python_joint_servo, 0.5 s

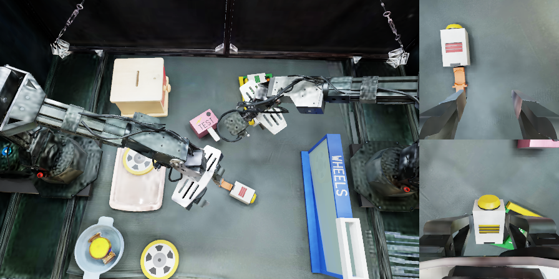R joints -17 12 16 -11 57 -47, 148 -91 83, 19 5 -98, 78 60 18, 40. L joints -7 10 16 -9 48 -153, -82 32 102, -15 -26 -95, -87 49 0, 49. Camera -201 28 784, 36 2 -93, 4 -100 -1
right.servo_j([-0.296, 0.201, 0.273, -0.195, 0.992, -0.819])
right.gripper.move(0.040)
left.servo_j([-0.114, 0.169, 0.284, -0.151, 0.832, -2.677])
left.gripper.move(0.049)

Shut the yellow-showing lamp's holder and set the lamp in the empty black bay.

right.servo_j([-0.410, 0.218, 0.220, -0.182, 1.004, -0.668])
right.gripper.move(0.000)
left.servo_j([-0.086, 0.371, -0.004, -0.097, 0.974, -2.754])
left.gripper.move(0.059)
